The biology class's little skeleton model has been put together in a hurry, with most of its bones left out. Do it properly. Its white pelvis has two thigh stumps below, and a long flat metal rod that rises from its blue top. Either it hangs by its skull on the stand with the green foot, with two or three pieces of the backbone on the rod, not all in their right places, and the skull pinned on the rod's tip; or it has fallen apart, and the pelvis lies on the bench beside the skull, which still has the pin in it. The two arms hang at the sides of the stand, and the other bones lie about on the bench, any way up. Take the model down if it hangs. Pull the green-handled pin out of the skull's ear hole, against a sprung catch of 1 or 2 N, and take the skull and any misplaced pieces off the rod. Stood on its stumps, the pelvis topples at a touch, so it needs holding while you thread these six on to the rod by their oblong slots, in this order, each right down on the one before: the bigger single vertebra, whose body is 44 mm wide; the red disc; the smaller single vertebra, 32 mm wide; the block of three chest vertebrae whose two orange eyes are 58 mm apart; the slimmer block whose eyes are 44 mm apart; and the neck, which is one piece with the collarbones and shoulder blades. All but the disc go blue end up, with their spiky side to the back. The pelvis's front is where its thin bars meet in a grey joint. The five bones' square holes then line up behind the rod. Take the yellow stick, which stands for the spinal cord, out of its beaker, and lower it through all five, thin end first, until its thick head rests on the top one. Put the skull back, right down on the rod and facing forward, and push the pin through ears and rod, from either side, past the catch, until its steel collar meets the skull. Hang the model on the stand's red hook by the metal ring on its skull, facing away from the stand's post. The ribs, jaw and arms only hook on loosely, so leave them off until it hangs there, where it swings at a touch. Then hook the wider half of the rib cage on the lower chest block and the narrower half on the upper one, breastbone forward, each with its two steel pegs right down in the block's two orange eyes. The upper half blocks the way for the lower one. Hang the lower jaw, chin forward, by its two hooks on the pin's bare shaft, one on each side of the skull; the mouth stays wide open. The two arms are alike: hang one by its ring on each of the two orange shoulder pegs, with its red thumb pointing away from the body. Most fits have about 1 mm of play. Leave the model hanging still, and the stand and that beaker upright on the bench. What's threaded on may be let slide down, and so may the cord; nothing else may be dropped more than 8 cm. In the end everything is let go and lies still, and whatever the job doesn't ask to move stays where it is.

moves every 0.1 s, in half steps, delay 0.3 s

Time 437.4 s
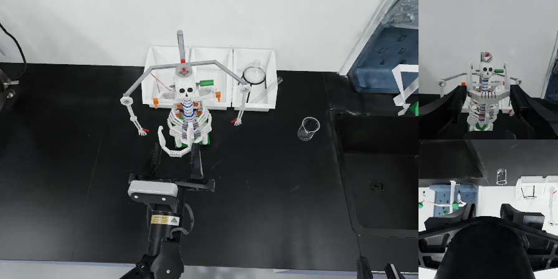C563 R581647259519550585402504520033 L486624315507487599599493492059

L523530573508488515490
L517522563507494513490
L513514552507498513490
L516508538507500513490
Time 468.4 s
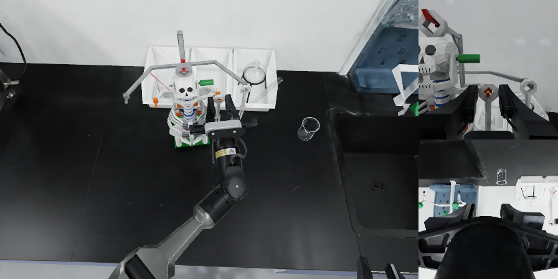C563 R581647259519550585402504520033 L508640354490481598599501511027

hold
hold
hold
hold
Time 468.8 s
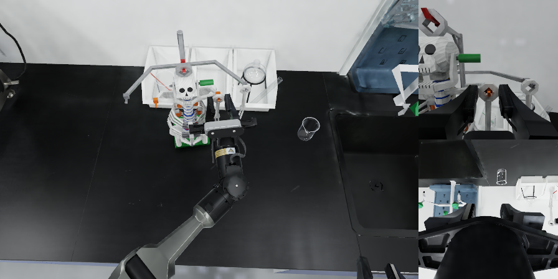C563 R581647259519550585402504520033 L508640354490481598599501511027

L502498501
hold
L502504501
L504508502
L504510502
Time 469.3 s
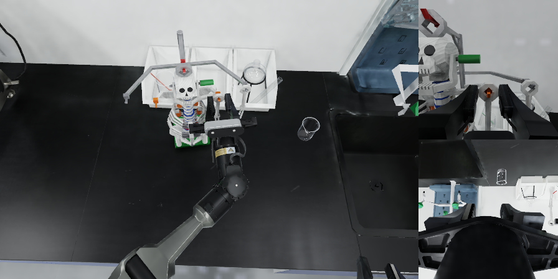C563 R581647259519550585402504520033 L508639355490481598599501511027

L502508501502500501490
L502508501
L502508501
L500506500
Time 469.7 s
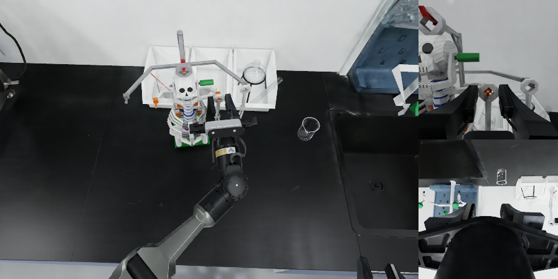C563 R581647259519550585402504520033 L508640355490481598599501511027

L500506500499500502490
hold
hold
hold
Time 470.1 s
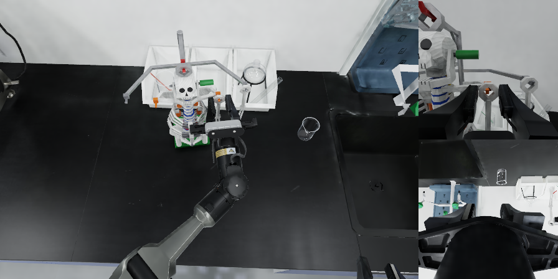C563 R581647259519550585402504520033 L509641355490482598599501510027

hold
hold
hold
hold
hold
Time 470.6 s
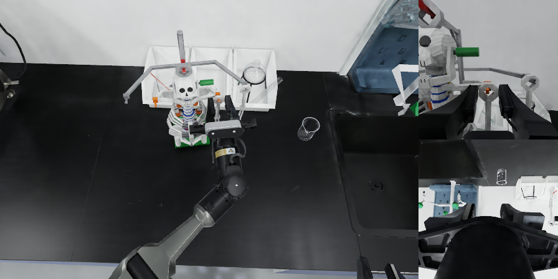C563 R581647259519550585402504520033 L508642355490482598599502511027

L501498498500500500514
L501498498500500500512
L500498500500500500509
hold
hold
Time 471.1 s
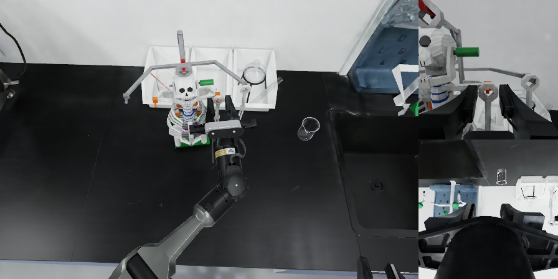C563 R581647259519550585402504520033 L508642355490482598599502511033

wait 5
R490504528506494501500 L503500490
R477510556515486501500 L506502480
R472512571518482500500 L507504474
R469512576521482500500 L506506467
R464508581524482501500 L506508463
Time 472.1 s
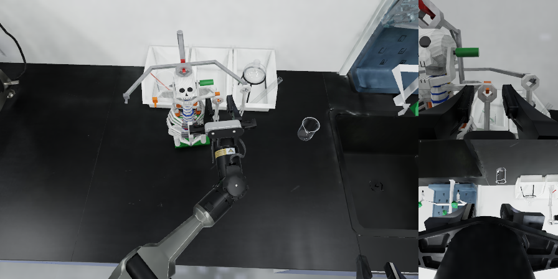C563 R580647261518548586402503519033 L508642355490482598599502510037

R461506583526482502500 L502508462
R459502582525484504500 L499508459501498498500
R458496580526486502500 L496508457498498499500
R459494578526486502500 L492506455498500499500
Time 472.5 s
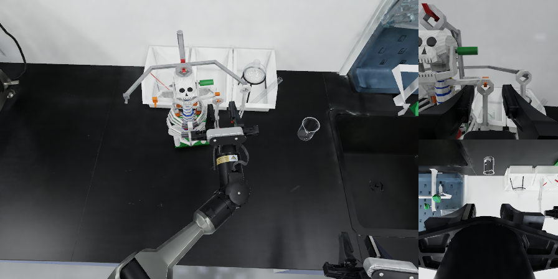C563 R576650274509539592400501509033 L510643350491483598600503509037

R457492577526488502500 L489506451495500497500
R458488575526490502500 L485506447492500498500
R459484573526492502500 L484508444491500500500
R459480573526494502500 L478514443489500499500
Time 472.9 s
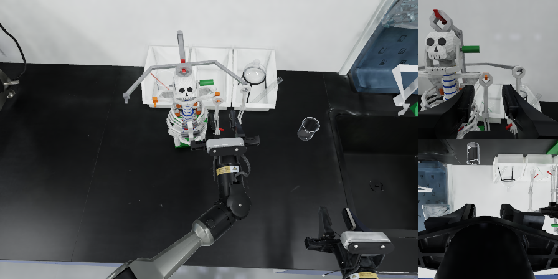C563 R570653287501531595400500501033 L510643345493485599600503508037

R458472575529494501500 L473520445486500497500
R457468572529494501500 L470524446486500497500
R456468572529494501500 L465526446483500498500
R453466568529494501500 L465530446483500498500
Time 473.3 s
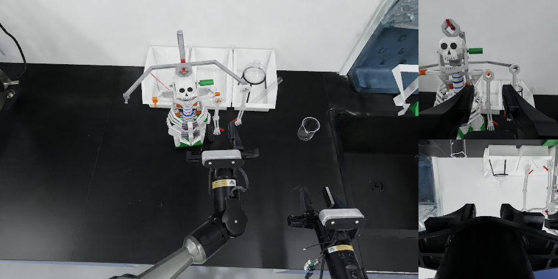C563 R562657302495523597400498496033 L508642334497490599600503503037

R454464566530494502500 L466534448482502500500
R453464563530494502500 L471534456484502501500
R450464562530496502500 L477536463486502501500
R449462559530496502500 L481538467486500501500
